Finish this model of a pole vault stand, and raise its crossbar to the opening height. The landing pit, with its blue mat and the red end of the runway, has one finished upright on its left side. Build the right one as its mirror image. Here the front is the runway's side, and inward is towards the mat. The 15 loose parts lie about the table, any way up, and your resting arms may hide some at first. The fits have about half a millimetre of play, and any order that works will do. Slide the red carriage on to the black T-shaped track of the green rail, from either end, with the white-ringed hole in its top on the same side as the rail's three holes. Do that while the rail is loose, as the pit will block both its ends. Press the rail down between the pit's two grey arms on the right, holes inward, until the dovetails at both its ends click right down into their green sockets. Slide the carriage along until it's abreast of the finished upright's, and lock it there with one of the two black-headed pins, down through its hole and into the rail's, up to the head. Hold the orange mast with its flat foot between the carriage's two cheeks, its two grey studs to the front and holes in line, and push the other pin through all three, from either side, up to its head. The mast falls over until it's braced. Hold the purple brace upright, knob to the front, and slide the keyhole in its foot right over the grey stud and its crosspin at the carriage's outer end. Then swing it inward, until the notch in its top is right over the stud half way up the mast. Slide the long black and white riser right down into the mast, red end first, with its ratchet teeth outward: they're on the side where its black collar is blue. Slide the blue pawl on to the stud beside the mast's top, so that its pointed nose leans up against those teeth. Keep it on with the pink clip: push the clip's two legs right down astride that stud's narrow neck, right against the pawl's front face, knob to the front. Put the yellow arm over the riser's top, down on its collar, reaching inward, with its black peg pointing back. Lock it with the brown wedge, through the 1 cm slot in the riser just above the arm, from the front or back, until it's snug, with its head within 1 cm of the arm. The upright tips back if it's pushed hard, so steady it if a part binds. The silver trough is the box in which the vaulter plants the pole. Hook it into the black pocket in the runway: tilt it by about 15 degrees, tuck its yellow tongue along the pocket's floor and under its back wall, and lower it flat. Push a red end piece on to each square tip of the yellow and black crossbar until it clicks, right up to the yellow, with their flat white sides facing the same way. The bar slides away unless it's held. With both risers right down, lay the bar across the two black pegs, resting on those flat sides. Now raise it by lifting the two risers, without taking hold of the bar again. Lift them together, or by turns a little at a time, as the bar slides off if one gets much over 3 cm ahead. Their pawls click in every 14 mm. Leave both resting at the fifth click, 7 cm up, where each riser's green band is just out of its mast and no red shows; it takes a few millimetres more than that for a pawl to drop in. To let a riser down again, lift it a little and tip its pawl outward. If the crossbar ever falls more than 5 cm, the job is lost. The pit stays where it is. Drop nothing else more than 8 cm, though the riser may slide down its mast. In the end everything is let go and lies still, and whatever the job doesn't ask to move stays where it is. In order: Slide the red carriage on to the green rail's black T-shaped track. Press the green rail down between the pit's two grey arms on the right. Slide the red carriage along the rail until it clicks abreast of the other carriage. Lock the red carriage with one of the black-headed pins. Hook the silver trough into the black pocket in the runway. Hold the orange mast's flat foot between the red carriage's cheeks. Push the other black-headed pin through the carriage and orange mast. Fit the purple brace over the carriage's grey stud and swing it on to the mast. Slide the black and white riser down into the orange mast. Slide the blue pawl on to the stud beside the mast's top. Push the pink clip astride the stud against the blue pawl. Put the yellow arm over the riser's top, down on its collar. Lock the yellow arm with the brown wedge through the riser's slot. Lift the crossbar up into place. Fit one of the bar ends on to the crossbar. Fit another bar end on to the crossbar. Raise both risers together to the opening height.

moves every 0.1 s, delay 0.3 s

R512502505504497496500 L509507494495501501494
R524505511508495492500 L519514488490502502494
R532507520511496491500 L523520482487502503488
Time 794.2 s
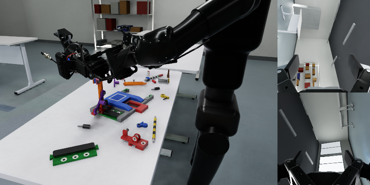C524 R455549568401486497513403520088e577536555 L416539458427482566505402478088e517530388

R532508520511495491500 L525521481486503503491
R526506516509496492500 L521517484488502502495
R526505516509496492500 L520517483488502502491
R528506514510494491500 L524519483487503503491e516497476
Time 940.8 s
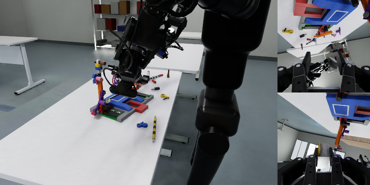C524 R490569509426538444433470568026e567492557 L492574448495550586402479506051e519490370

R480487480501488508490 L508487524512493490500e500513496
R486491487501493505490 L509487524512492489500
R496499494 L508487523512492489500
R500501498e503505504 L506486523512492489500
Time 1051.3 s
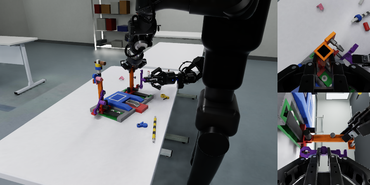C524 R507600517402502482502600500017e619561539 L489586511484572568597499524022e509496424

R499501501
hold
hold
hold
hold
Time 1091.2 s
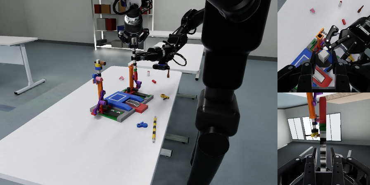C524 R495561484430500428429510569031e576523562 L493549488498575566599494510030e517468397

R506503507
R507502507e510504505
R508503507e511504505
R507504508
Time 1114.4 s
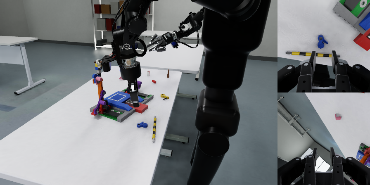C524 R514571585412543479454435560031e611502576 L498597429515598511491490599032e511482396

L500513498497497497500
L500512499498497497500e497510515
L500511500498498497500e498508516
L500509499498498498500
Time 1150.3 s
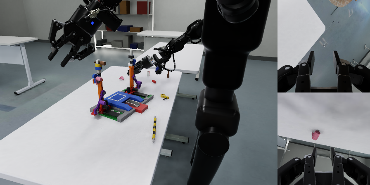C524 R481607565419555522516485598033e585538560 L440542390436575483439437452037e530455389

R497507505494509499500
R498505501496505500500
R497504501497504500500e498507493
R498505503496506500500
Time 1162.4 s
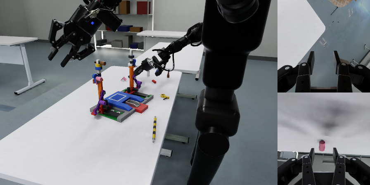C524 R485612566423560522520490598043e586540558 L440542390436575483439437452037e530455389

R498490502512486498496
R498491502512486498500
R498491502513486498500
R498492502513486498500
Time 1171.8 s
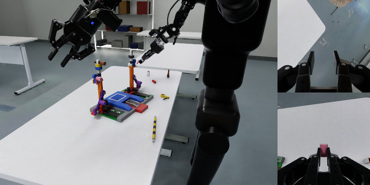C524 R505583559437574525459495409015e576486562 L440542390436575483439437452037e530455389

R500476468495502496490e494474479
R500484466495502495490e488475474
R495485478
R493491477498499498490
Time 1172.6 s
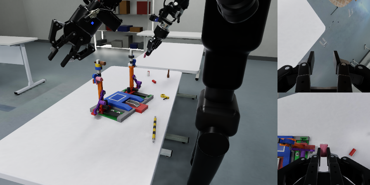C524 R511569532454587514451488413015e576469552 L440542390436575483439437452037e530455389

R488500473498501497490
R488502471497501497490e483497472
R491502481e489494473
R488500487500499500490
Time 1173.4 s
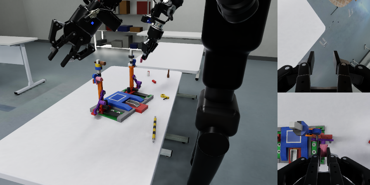C524 R505570515463592509448487416015e565466534 L440542390436575483439437452037e530455389

R492499499
R491499503
R491500504e498499491
R491500505e498499490
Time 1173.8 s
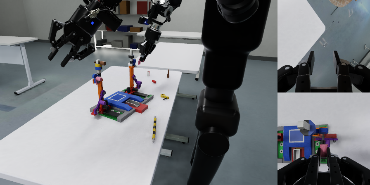C524 R503572512464593508447487416015e563466529 L440542390436575483439437452037e530455389

R490498503
R492498502
R496499501
R497498501
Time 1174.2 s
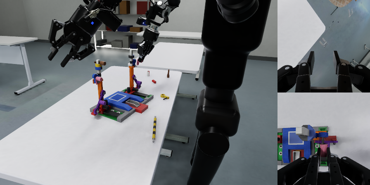C524 R501573513464593508447487416015e562466527 L440542390436575483439437452037e530455389

R497498501
R497498501
R497498501
R497498501
R498498501
hold
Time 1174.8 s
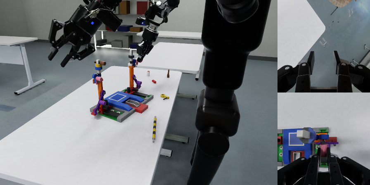C524 R500573514463593508447487416015e562467527 L440542390436575483439437452037e530455389

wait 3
R498500501
R497500501500499500490
R498500501
R499501502
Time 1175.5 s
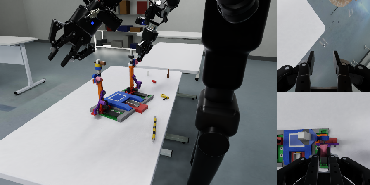C524 R499572514463592509447486416015e562467527 L440542390436575483439437452037e530455389

R498501502500499500490
R498501502
hold
hold
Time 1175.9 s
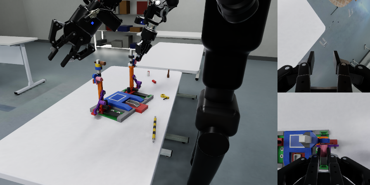C524 R498572515462592508449487415015e562467527 L440542390436575483439437452037e530455389

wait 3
R501500500
R501501500
R501502499
R500503500
R500503499
R500502499
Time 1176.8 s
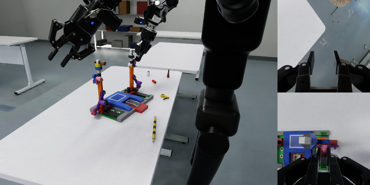C524 R498572515462592508449486415015e561467528 L440542390436575483439437452037e530455389

hold
hold
hold
R500501500
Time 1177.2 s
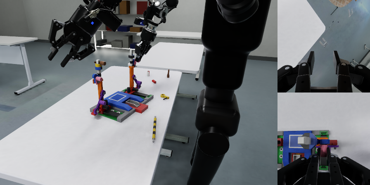C524 R498573515462592508449486415015e561468528 L440542390436575483439437452037e530455389

R500502500
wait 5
R500501500
hold
hold
hold
hold
R500501500
R500502500
hold
hold
hold
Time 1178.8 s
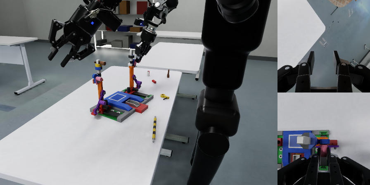C524 R498574515462592508449487415015e561468528 L440542390436575483439437452037e530455389

hold
R499500499
R499501499
hold
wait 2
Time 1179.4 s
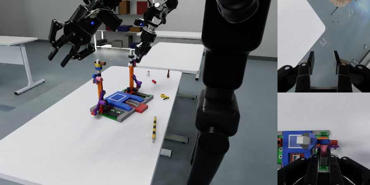C524 R498574515462592508449487415015e560469527 L440542390436575483439437452037e530455389

hold
R500501500
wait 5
R500502500
R500504500
R500505500
R500504500
R501503500
R500500500
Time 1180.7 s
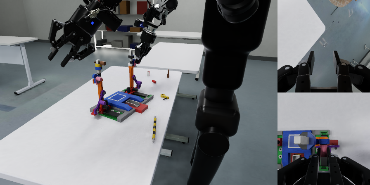C524 R497576515462592508449486415015e560469527 L440542390436575483439437452037e530455389

hold
hold
hold
R500501500
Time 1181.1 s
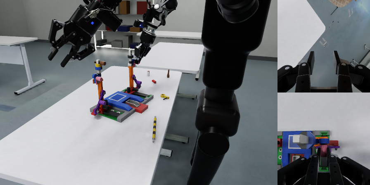C524 R497576515462592508449486415015e560470527 L440542390436575483439437452037e530455389

hold
hold
hold
hold
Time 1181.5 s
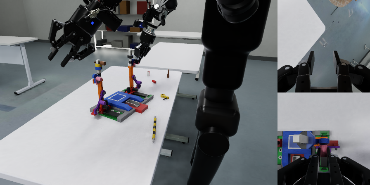C524 R497576515462592508449486415015e560470527 L440542390436575483439437452037e530455389

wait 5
R500501500500500501490
R500500500
hold
hold
hold
hold
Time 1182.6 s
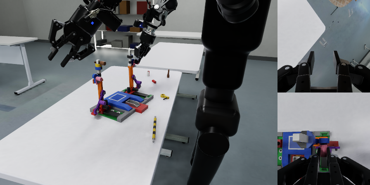C524 R497576515461592508449486415015e560470527 L440542390436575483439437452037e530455389

R500501500
R500502500
hold
hold
hold
hold
R500500500
R499499500
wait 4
R499501500
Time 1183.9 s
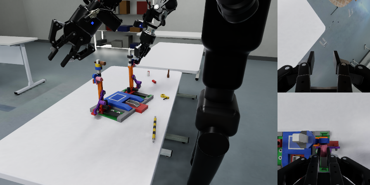C524 R496576515462592508449486415015e559470527 L440542390436575483439437452037e530455389

R499502500
hold
hold
R500500500
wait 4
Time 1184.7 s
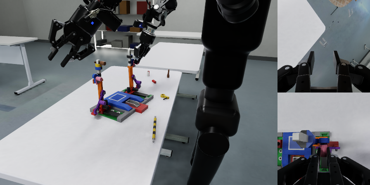C524 R496576515461592508449486415015e559470527 L440542390436575483439437452037e530455389

R500500500
R500499500502500498490
R501498499504500497490
R500497498505499497490
R500496497504499496490
R500496497504500496490
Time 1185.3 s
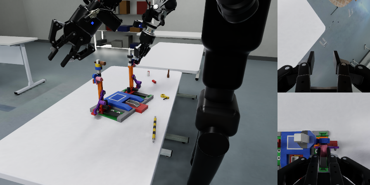C524 R497576515464593511448490415015e559470526 L440542390436575483439437452037e530455389

R500496497504499497490
R500498497
R499498498
R499498499
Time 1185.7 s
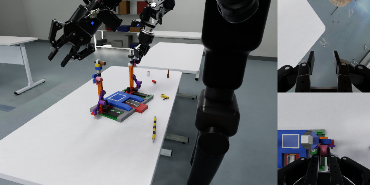C524 R497575515470594516449499414015e558471522 L440542390436575483439437452037e530455389

R499498499
R499498499
R499500500
R499502500
R500503500
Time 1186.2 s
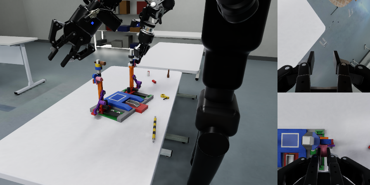C524 R497575514470594517449499414015e558471521 L440542390436575483439437452037e530455389

R500504500
R500503501
Re500499495
Re500499495
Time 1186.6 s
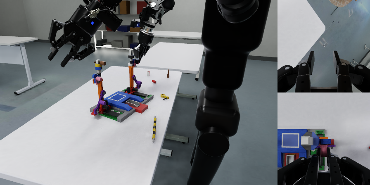C524 R497575514470594516449499414015e558471521 L440542390436575483439437452037e530455389

hold
hold
R500501500
hold
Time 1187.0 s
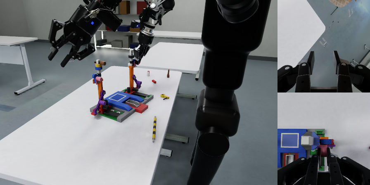C524 R497576514470594517449499414015e557471520 L440542390436575483439437452038e530455389

hold
hold
hold
hold
R500502500
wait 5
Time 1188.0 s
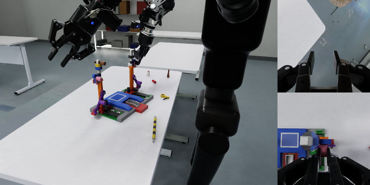C524 R497577514470594517449499414015e557471520 L440542390436575483439437452038e530455389

R500501500
hold
hold
hold
hold
R500501500
R500502500
hold
hold
hold
hold
R501500500
R500500500
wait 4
R500500500500500500522
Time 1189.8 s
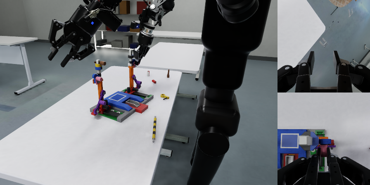C524 R497577514470594517449499414015e557472520 L440542390436575483439437452038e530455389

R500500500500500500522
R500500500500500500517
hold
hold
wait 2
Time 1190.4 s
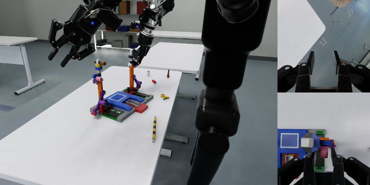C524 R497577514470594517449499414035e557471520 L440542390436575483439437452038e530455389

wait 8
R504487498
R508475496
R509475495500494501500
R511481496500488500500
R512491497500484499500
R510498499500482500500
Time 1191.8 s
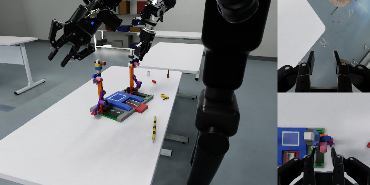C524 R500571513469594516452499412035e560467520 L440542390436575483439437452038e530455389

R511503501500482499500
R511504500500483499500
R511505500500483499506
R512507499500482499506
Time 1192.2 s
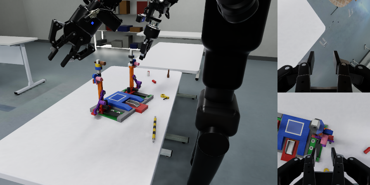C524 R504569512467594508477501403035e564463523 L440542390436575483439437452038e530455389

R512508500500482499505
R513510500500482499500
R512510500500483499500e501506518
R512511500500483498500e500507517
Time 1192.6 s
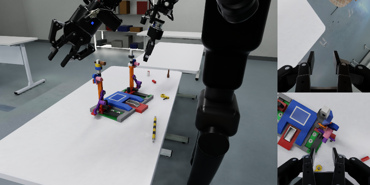C524 R508572512467594500505502400041e566462528 L440542390436575483439437452038e530455389

R512512499499483498500
R512513500500483499500
R512514499500483499500
R513514499500482498500
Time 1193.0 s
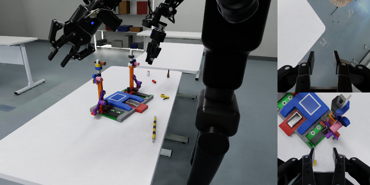C524 R513576512469595492533503406042e566464533 L440542390436575483439437452038e530455389

R512515500500482498500
R510515501500483499500
R511516500500483499500
R512517499500483499500
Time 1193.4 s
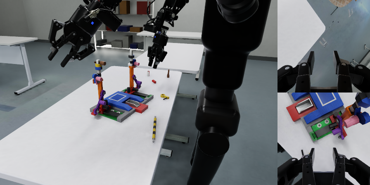C524 R517582511474595485558503419042e564467535 L440542390436575483439437452038e530455389

R512519499500482499500
R511519500500482499500
R511520500501482498500
R512521499501482498500
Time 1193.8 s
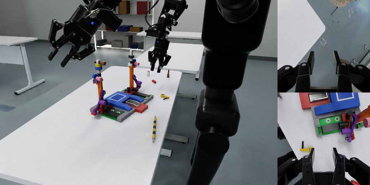C524 R522589511480596479578503437042e562472536 L440542390436575483439437452038e530455389

R512522498500482499500e492518504
R512522499500482499500e493520505
R511521498500484499500
R510518499500487499500
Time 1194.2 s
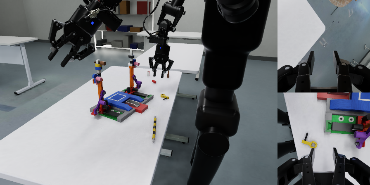C524 R526597511487596476592502462042e558477536 L440542390436575483439437452038e530455389

R509515499500489498500
R506513500500491499500
R504511499500493500500e499511506
R504509500500495499500e500510508
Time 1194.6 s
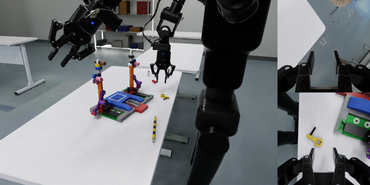C524 R530604510494596474598501481042e556484537 L440542390436575483439437452038e530455389

R502507500500496499500
R502507500500496500500
R503507498500495500500
R503506500500496500500
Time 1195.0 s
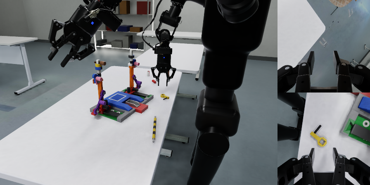C524 R531608510497596474600500491042e555487537 L440542390436575483439437452038e530455389

R501503500e502505507
Re502504508
hold
hold
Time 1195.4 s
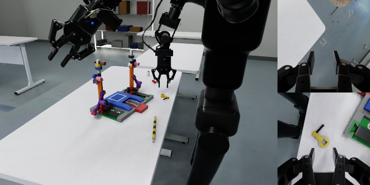C524 R533610510499597474600500497042e554489537 L440542390436575483439437452038e530455389

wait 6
R500503499
R500506499
R500507498
R500507497
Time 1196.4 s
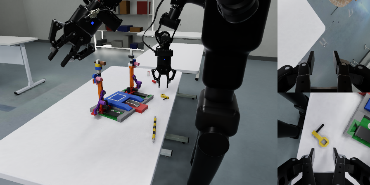C524 R532610510499596473600500496042e555490539 L440542390436575483439437452038e530455389

R500507497
R501507497e501509506
R500507497e502510507
R501507499
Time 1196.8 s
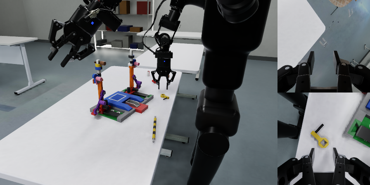C524 R532613510499596473600500496042e554493539 L440542390436575483439437452038e530455389

R501507499
R500507498
R500507497
R501505497
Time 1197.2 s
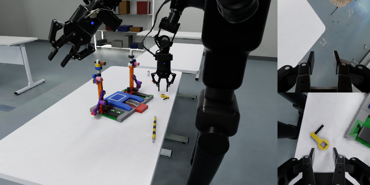C524 R532615509499596473600500496042e554496540 L440542390436575483439437452038e530455389

R501505497e502508506
R500506497e502510507
R501505500
R501505500
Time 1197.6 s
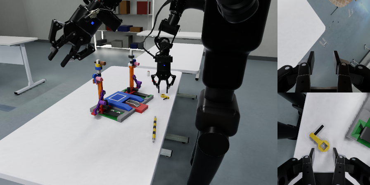C524 R532617508498596474600501497042e554498540 L440542390436575483439437452038e530455389

R500506498
R501504498
R501502498
hold
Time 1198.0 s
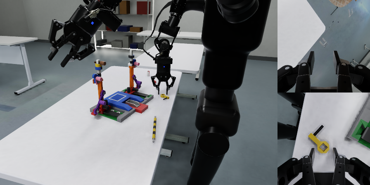C524 R532620508498596474600500495042e555501541 L440542390436575483439437452038e530455389

Re502503503
Re502502503
hold
R500500500501499500460
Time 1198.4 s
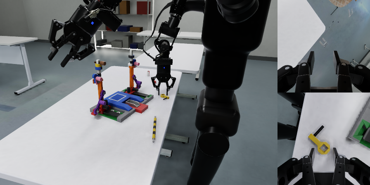C524 R532620507499596474600500496042e555502541 L440542390436575483439437452038e530455389

R499499500501499500460
R500499500500499500472
R499500499500500500475
R499500500500500500475
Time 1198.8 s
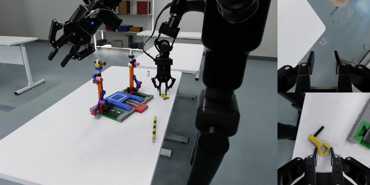C524 R532620507499597474600500496025e555502542 L440542390436575483439437452038e530455389

R501500500500500500475
hold
hold
hold
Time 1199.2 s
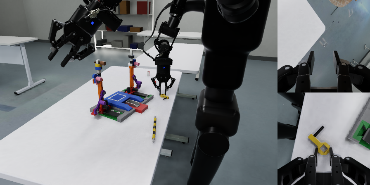C524 R532620507499597474600500496025e555502542 L440542390436575483439437452038e530455389

hold
R499487500
R499474500
R492459501500504501490
R488451502500508501490
